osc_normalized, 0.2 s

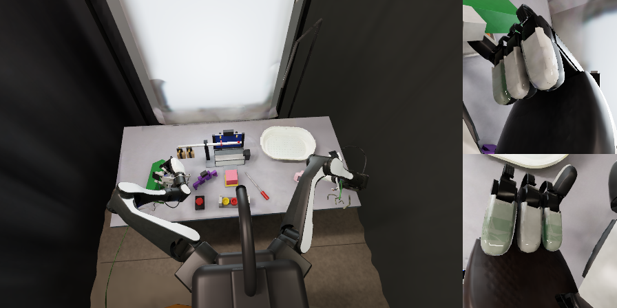R 426 -483 165, 85 -43 -31, -11 -72 69, 32, tips 33 98 73, 37 44 78, 25 72 2, 41 69 -11, 56 66 -23. L 399 357 85, 5 46 -89, 99 -13 -2, 9, tips 30 -90 70, 31 -59 76, 11 -76 7, 25 -76 -5, 40 -76 -18. Camera -139 41 1219, 50 -3 -87, -5 -100 1

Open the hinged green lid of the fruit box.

[0.000, 0.000, 0.000, 0.000, 0.000, 0.000, 0.19, 0.000, 0.000, 0.000, 0.000, 0.000, 0.000, 0.000, 0.000, 0.000, 0.000, 0.000, 0.000, 0.000, 0.000, 0.000, 0.023, 0.182, 0.084, -0.045, 0.006, -0.003, 0.87, 0.000, 0.000, 0.000, 0.000, 0.000, 0.000, 0.000, 0.000, 0.000, 0.000, 0.000, 0.000, 0.000, 0.000, 0.000]
